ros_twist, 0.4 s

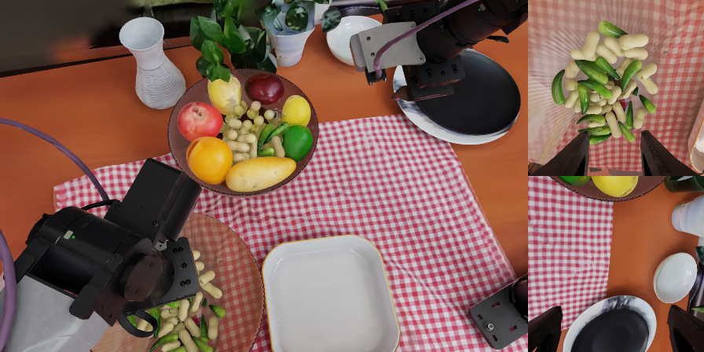R 369 -312 245, 37 9 -93, 92 -21 34, 70. L 263 99 157, 11 -2 -99, -18 -98 0, 34. Camera 117 25 698, 38 -19 -91, -45 -89 0

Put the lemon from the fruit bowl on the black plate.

right_twist: {linear: {x: 0.049, y: 0.068, z: -0.030}, angular: {x: -0.26, y: 0.01, z: 0.66}}
right_gripper: {position: 0.070}
left_twist: {linear: {x: 0.000, y: 0.000, z: -0.002}, angular: {x: 0.00, y: -0.01, z: 0.00}}
left_gripper: {position: 0.033}
